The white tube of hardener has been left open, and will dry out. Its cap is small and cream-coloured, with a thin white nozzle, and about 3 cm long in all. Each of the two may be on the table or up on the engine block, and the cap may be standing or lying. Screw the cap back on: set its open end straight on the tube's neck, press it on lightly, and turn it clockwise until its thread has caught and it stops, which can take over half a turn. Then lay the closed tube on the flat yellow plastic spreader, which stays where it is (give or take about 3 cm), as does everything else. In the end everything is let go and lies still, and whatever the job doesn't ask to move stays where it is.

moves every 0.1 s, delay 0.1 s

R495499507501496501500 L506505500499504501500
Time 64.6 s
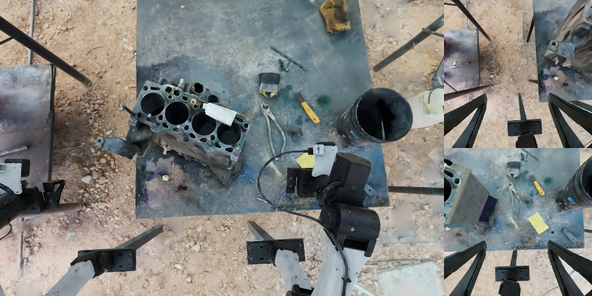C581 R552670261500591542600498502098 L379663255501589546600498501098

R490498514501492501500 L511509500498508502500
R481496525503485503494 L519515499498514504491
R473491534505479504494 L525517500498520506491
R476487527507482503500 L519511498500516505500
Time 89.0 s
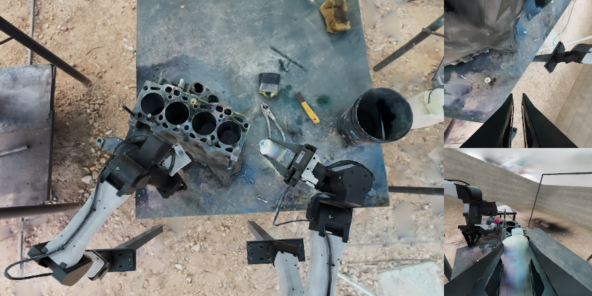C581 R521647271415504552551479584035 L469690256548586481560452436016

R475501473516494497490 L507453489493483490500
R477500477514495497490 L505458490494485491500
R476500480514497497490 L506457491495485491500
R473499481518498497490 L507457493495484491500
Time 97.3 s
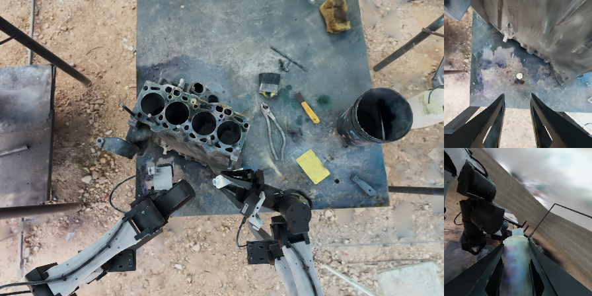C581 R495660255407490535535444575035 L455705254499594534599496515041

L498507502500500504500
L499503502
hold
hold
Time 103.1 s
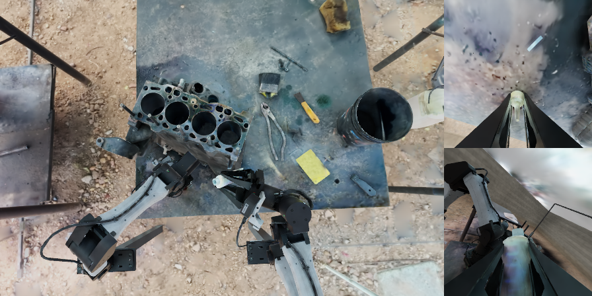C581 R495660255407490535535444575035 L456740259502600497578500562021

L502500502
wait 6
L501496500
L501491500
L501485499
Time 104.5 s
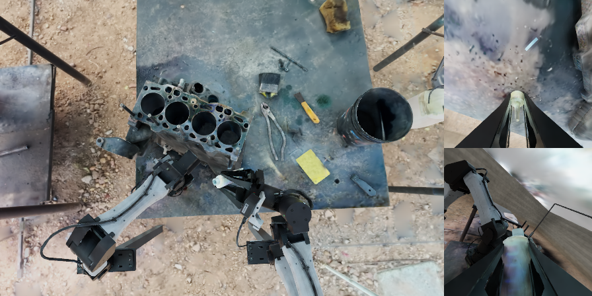C581 R495660255407490535535444575035 L456738259501600496578502562021

L501489500502500498490
L501489500502500498490
L501489500502500498490
L501489500502500498490
L501490500
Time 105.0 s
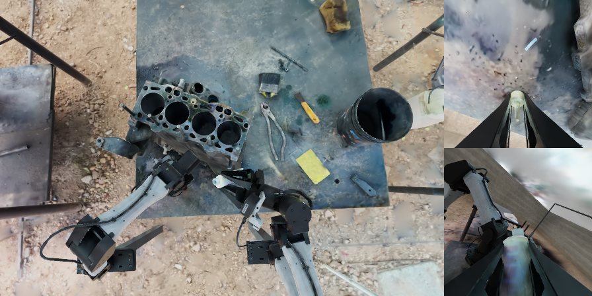C581 R495660255407490535535444575035 L456737260502600496578501562020

L500494499
L499498499
L499501498
L499502498
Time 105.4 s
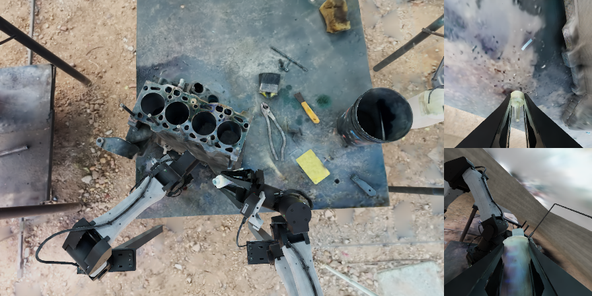C581 R495660255407490535535444575035 L456734260503600498578499562020

L499502498
L499502498
L499502498
L499502498
L499502499
L499502498
L499502499
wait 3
L502489497500500497490
L503476495501500495490
L507456492502499490490
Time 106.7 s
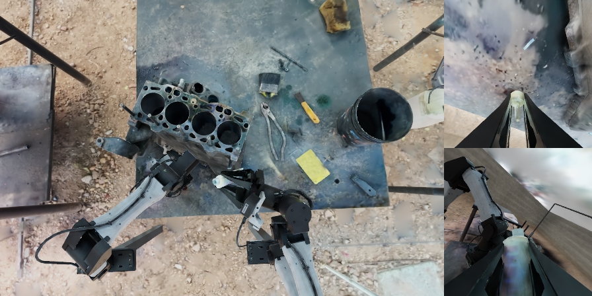C581 R495660255407490535535444575035 L456734259503600498578499562020

L512442491503499485490
L518437493503498481490
L523438496503497479490
L529439502504496477490
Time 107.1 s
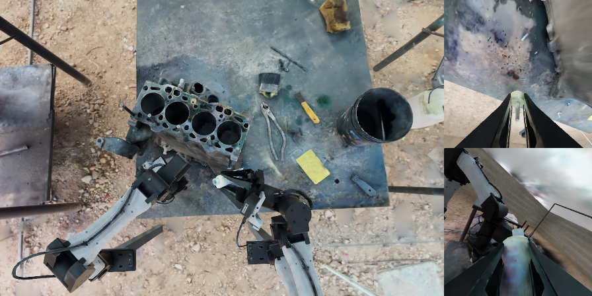C581 R495660255407490535535444575035 L457717256515599502576488563020

L532439505504495475490
L533437507504495473490
L533434507504496472490
L531429507504497471490
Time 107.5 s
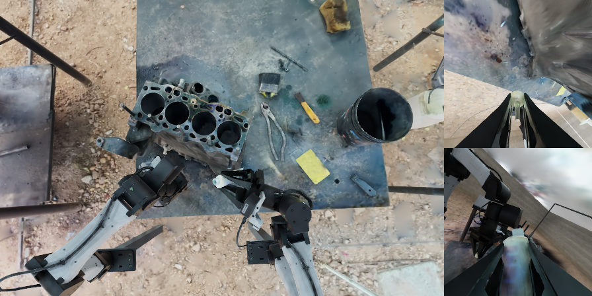C581 R495660255407490535535444575035 L465699257539592509567465565020

L529426505504497471490
L525423503504498471490
L521421501503499471490
L517420498503501471490
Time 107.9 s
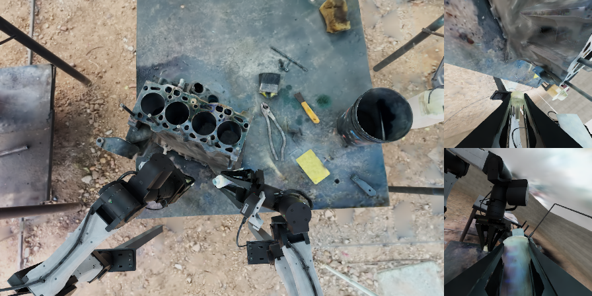C581 R495660255407490535535444575035 L473679257562577515553445564020

L513419496504501472490
L510423493504502474490
L508427491504503475490
L510443494503504479490
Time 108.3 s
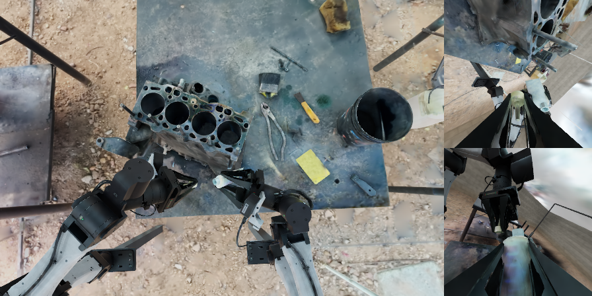C581 R495660255407490535535444575035 L476658255579558518538430560020

L512457496502504483490
L512474500501503489490
L511484501500502493490
L511488502501502494490
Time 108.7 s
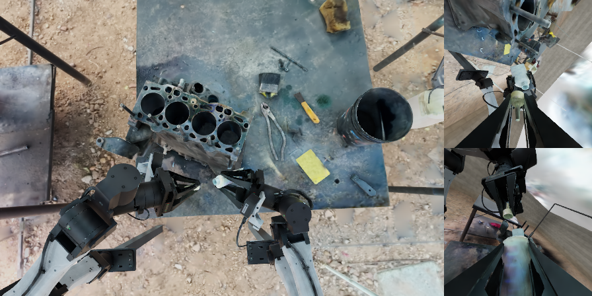C581 R495660255407490535535444575035 L479651254585549518531425559020

L509489503501502495490
L508492502501502496490
L507494502500502497490
L507494501500502497490
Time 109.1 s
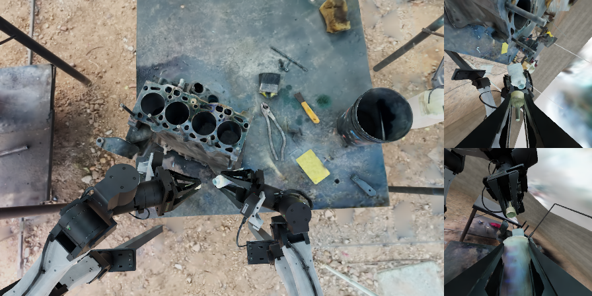C581 R495660255407490535535444575035 L480649255587546519528424559020

L506495501501502498490
L506495501501503498490
L506495502501502498490
L505497502
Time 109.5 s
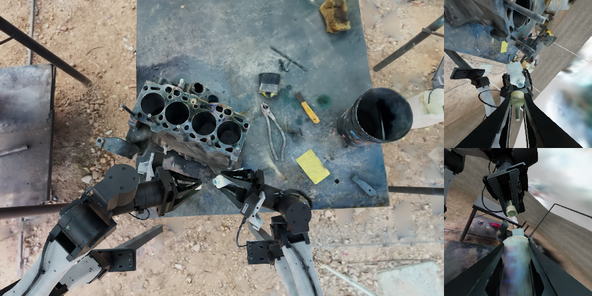C581 R495660255407490535535444575035 L480648255588545518527423558020

L503501502
L502502501
hold
hold
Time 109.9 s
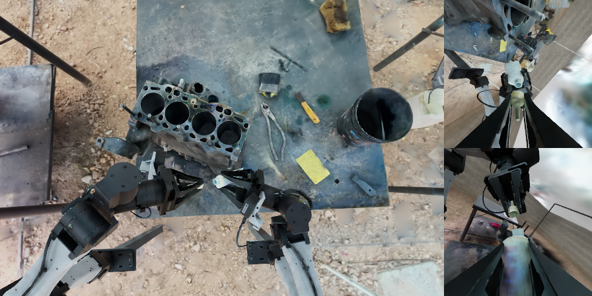C581 R495660255407490535535444575035 L481648255588545517527423558020

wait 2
L504502502500501500490
L509504503499502501490
L512508503
L512511503
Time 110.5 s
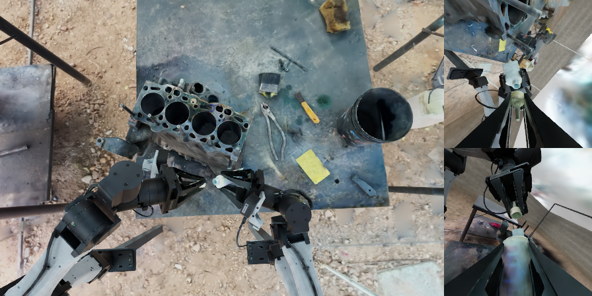C581 R495660255407490535535444575035 L483648256588544517528423558020

L509510502
L507508502
L506509502
L506510503
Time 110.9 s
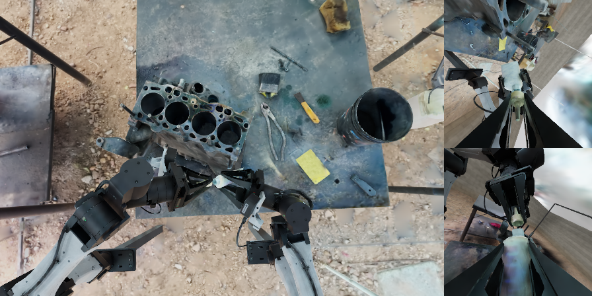C581 R495660255407490535535444575035 L487650256589544515529423557020

L506510503
L506509502498498502490
L506507502499495504490
L506504502500493507490
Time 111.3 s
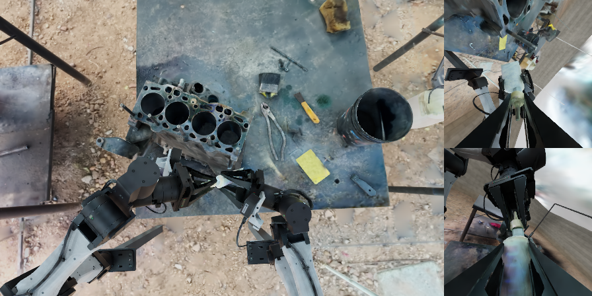C581 R495660255407490535535444575035 L489651256588545514530423557020

L505504502501491510490
L505504502502490511490
L505504503502491510490
L504503502502491510490
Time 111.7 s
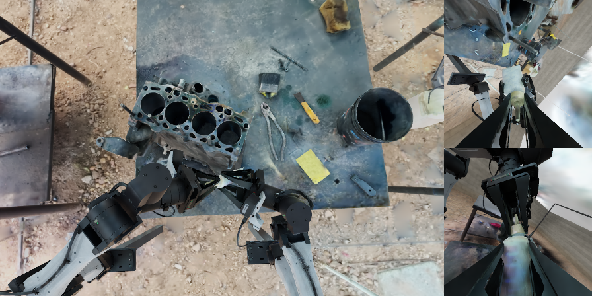C581 R495661255407490535535444575035 L490652256582554521533426558020

L503503502501494506490
L502503502500496503490
L501503500
L501503500
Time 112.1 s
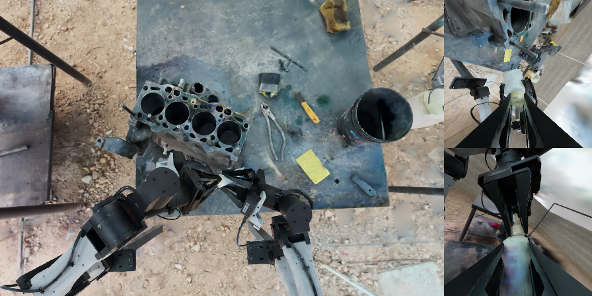C581 R495660255407490536536444575035 L491652257577558526535427558020

L501504500
L501503500
L501503500
L501503500
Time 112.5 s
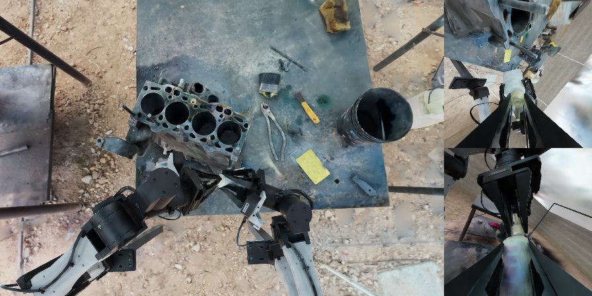C581 R495660255407490536536444575035 L491652257577558527535427559021

L501503500
L501503500
L501503500
L501503500
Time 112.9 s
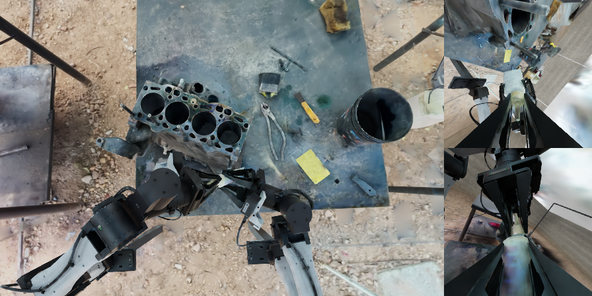C581 R495661255407490536536444575035 L491652257576559527534427559021

L501503500
L501503500
L501503500
L501503500
L501503499
L501503499
L501503499
L501503500
L501503500
L501503500
L501502500
L501502499
L501502500515512506490
L501503500530524511490
L501502500543535515490
L501502500549540518490
L500502500553542519490
